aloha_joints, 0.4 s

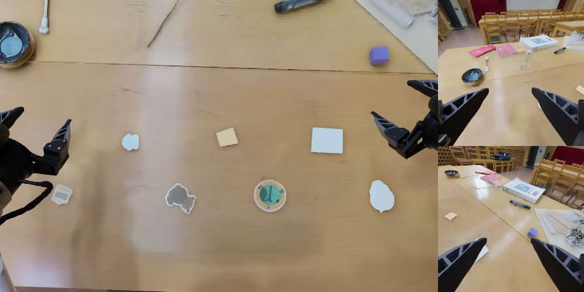R joints -109 -55 117 -115 4 33 59, 395 -305 133, 65 46 -61, 64 -76 11, 82. L joints 117 -81 -125 -134 5 49 -51, 355 300 152, 80 -23 -56, -27 -96 1, 82. Camera 149 0 858, 23 0 -97, 0 -100 0
[2.034, -1.418, -2.174, -2.346, 0.082, 0.849, -0.893, 1.00, -1.910, -0.965, 2.040, -1.999, 0.062, 0.570, 1.032, 1.00]

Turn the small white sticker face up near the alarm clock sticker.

[2.034, -1.418, -2.174, -2.346, 0.082, 0.849, -0.893, 1.00, -2.133, -0.632, 2.051, -1.952, 0.423, 0.322, 1.050, 1.00]
